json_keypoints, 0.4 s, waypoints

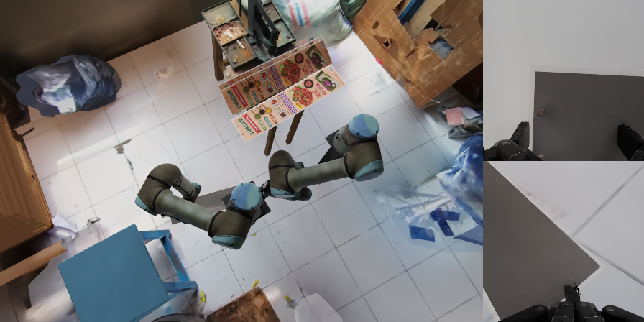R 128 99 24, 53 37 -77, 57 -82 0, 0. L 267 613 3, 0 -5 -100, -23 -97 5, 88. Camera -208 429 2247, 24 -14 -96, -52 -86 0
{"right": {"points": [65.0, 55.1, 115.9, 122.4, 107.4, 23.9, 133.8, 91.0, 23.8]}, "left": {"points": [266.9, 619.7, 122.6, 254.5, 560.9, 5.6, 278.8, 665.5, -0.1]}}

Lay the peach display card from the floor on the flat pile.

{"right": {"points": [64.7, 55.1, 112.0, 122.2, 107.5, 20.0, 133.6, 91.1, 20.0]}, "left": {"points": [267.1, 619.8, 121.9, 254.5, 560.9, 4.9, 278.8, 665.5, -0.9]}}
